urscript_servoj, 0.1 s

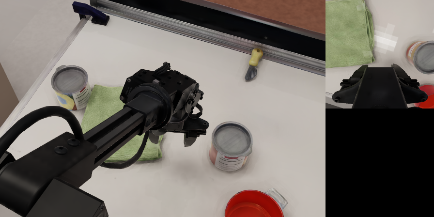R joints -6 0 33 9 49 -29, 280 -22 87, 13 7 -99, 28 -96 -3, 42. Camera -4 -115 606, 52 20 -83, 35 -94 0
servoj([-0.1131, 0.0071, 0.5729, 0.1544, 0.8614, -0.4989])
rq_move(64)

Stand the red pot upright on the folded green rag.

servoj([-0.2792, -0.0366, 0.6073, 0.0618, 0.9168, -0.3506])
rq_move(107)
